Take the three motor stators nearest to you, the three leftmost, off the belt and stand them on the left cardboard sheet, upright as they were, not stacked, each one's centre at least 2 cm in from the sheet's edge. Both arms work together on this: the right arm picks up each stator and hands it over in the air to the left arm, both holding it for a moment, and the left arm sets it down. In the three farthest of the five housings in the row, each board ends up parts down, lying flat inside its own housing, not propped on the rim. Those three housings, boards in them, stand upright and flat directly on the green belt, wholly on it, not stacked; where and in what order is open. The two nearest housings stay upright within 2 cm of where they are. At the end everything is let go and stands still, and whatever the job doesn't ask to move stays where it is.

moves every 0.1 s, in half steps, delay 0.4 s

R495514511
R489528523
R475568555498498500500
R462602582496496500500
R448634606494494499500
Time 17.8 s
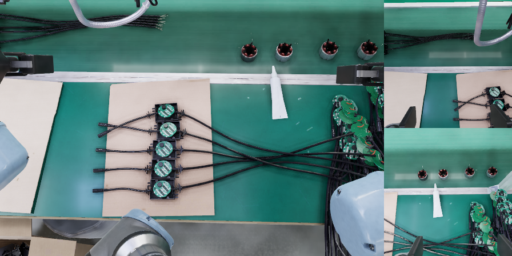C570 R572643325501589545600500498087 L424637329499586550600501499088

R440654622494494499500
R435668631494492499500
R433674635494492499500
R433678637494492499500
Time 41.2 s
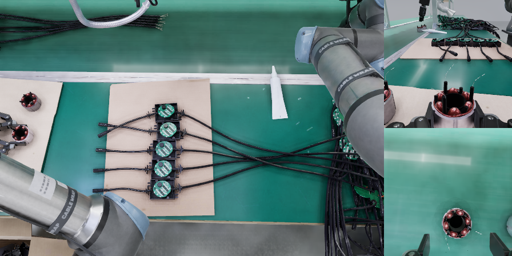C570 R597731397498597526600500507073 L380739333596526507507500400047

hold
hold
hold
hold
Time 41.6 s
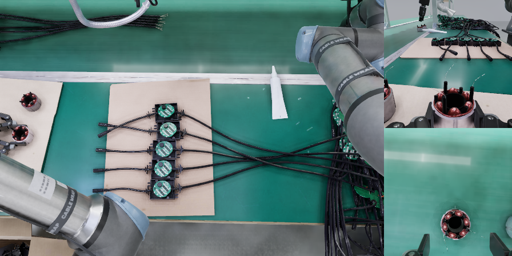C570 R597731397498597526600500507073 L380740332596526507507500400047

R498514502 L500498500500500500521
R498530504 L500498500500500500521
R497556510 L500498500500500500521
R496578514 L500498500500500500521
R496584518500500500494 L500498500500500500514
R496584518500500500494
R496570516500500500490
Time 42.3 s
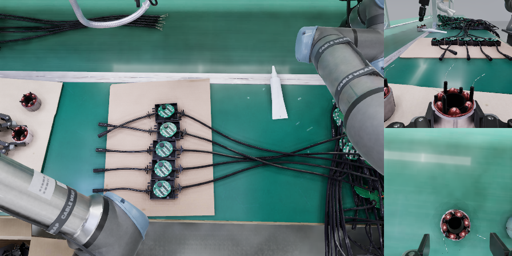C570 R597732398498597526600500507073 L380740332596526507507500400051

R496554514500500500490
R499534510500500500486
R499518508500500500488
R500508504500500500460
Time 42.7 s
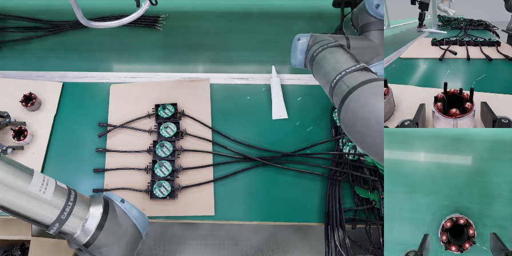C570 R597742399498597526600500507071 L380740332596526507507500400068

R500502504500500500460
R500500502500500500460
R500498502500500500460
R500500500500500500460
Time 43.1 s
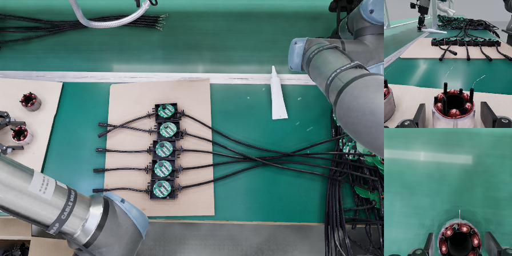C570 R597747400498597525600500507061 L380740332596526507507500400068

R500498500500500500460
R500480498500500500460 L500480500
R500462496 L498460500
R480420481 L498406502
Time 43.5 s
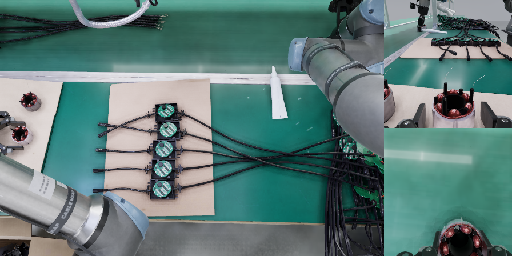C570 R597747401498597525600500507047 L380740332596526507507500400068

R461382471 L498358502
R412392449 L551362508
R370412429 L605380515
R335442415 L661424522
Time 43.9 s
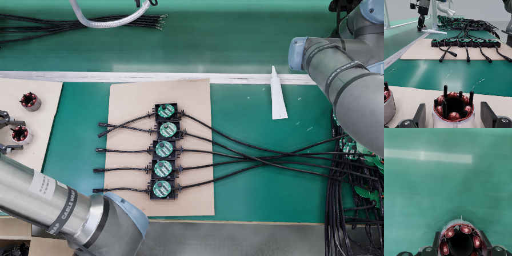C570 R597746400498597525600500507047 L380738332596526507507500400068

R312462408 L700462527
R300474405 L722490530
R295480402 L734508531
R293484402 L740516532
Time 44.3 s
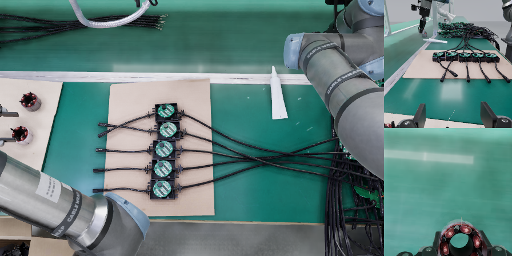C570 R588733395498597525600500507047 L384722333596526507507500400068

R293486402 L742518530
R293486402 L742520530
R293486402 L742520530
R293486402 L726518528
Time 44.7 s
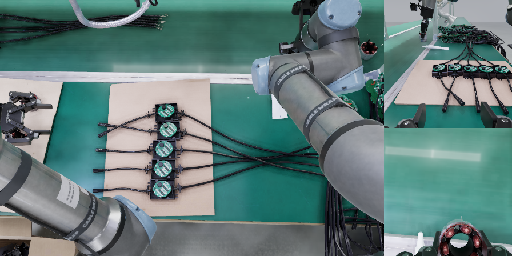C570 R564730385498597525600500507047 L409719337596526507507500400068

R293488402 L711518524
R293488400 L669514519
R293488400 L631510514
R293488400 L586506509
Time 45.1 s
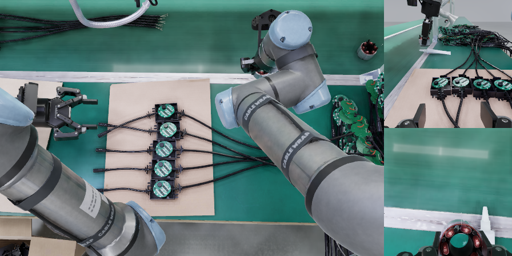C570 R539728373498597525600500507047 L438722341596526507507500400068

R293488400 L552504504
R308488408 L528502501
R323490415 L514502502
R359488434 L508500501
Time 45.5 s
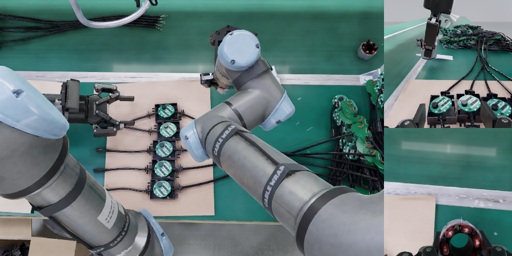C570 R514727362498597525600500507047 L460724344596526507507500400068

R392490448 L504500500
R432496465
R460498479
R479500489
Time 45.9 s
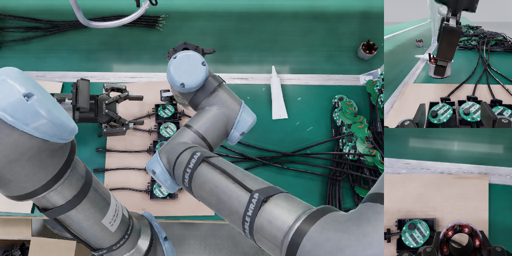C570 R490726351498597525600500507047 L464724344596526507507500400068

R491500495
R494500497
hold
hold
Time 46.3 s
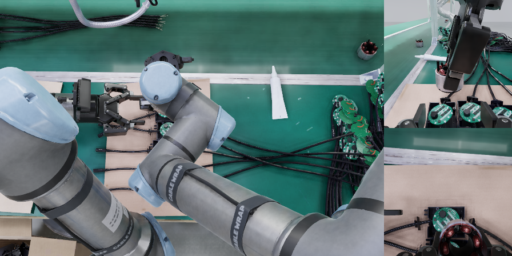C570 R480725346498597525600500507047 L465724344596526507507500400068

hold
hold
hold
L520500500
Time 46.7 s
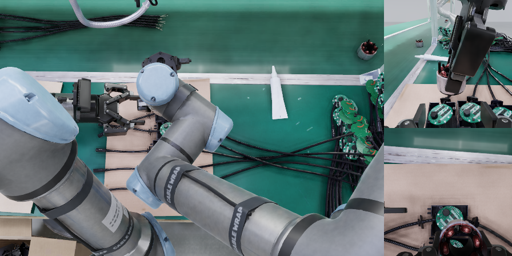C570 R479725345498597525600500507047 L465724344596526507507500400068

L540500503
L576498505
L606498505
L606498505
L596498504
L568498502500500500492
L542498501500500500492
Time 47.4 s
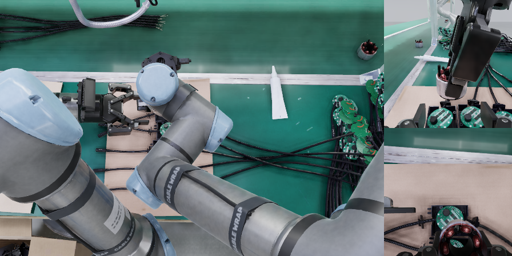C570 R479725345498597525600500507047 L469724344596526507507500400068

L522500501500500500484
L512500501500500500485
L506500501500500500460
L504500500500500500460
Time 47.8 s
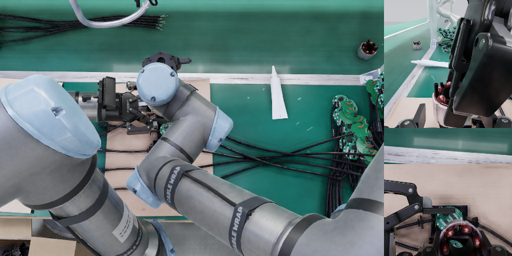C570 R479725345498597525600500507047 L480724345596526507507500400068

L502500500500500500460
L500500500500500500460
L500500498500500500460
L500500498500500500460
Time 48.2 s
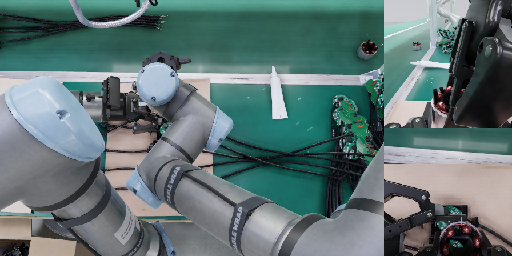C570 R479725345498597525600500507047 L482724345596526507507500400052

R500498500500500500517 L500500498500500500460
R500498500500500500517
R500498500500500500517
R500498500500500500517
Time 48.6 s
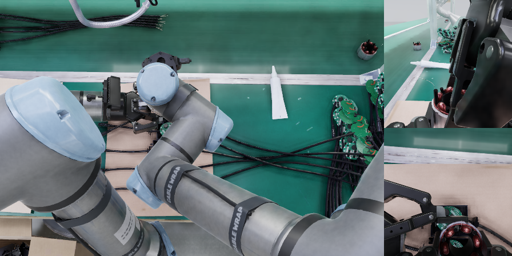C570 R479725345498597525600500507047 L482724345596526507507500400047

R500482496502500500519
R501466492500500500505
R506440487502490500507 L478500499
R508418481502480500507 L458502497
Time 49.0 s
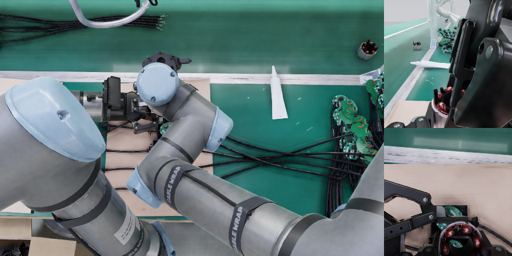C570 R479725345498597525600500507055 L482724345596526507507500400047

R513438490502454500500 L405504488
R517466496502430502496 L359506480
R521500507502410502490 L322504460
R527526513502398502489 L298502441
